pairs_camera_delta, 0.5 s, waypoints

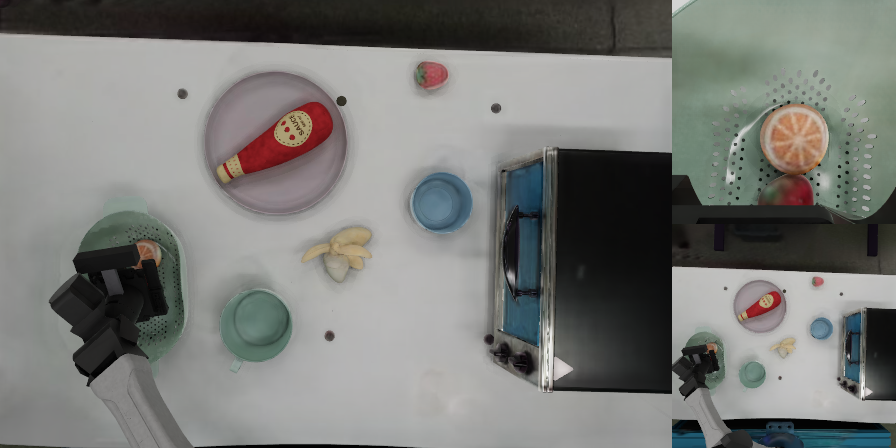R -345 126 1009, -9 -41 91, 99 -15 3, 55. Camera 1046, 2 -2 -100

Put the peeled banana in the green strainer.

position x=+1 y=+2 z=+0 rotation rx=-0.3 ry=+0.2 rz=+0.0 grip=+1
